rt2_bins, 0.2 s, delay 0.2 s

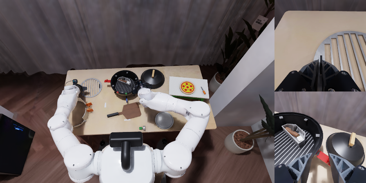R 567 -74 153, 76 15 -63, 28 -95 12, 33. L 644 419 19, 64 5 -77, 7 -100 0, 4. Camera -100 -43 1224, 50 -1 -87, -3 -100 -1

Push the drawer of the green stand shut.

0 103 91 122 131 130 119 255 128 128 128 128 128 128 255
